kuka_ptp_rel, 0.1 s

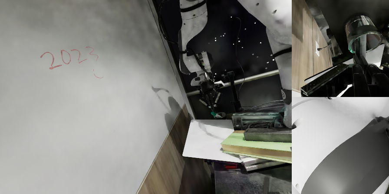R joints -4 23 -40 -138 44 116 -153, 307 -184 87, -1 60 -80, -96 22 18, 6. Camera 212 608 451, 50 -85 -19, -83 -40 -39

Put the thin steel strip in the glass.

PTP_REL {A1 -1.05, A2 -0.17, A3 0.98, A4 -0.02, A5 -0.34, A6 0.33, A7 0.17}
GRIP(0.3)
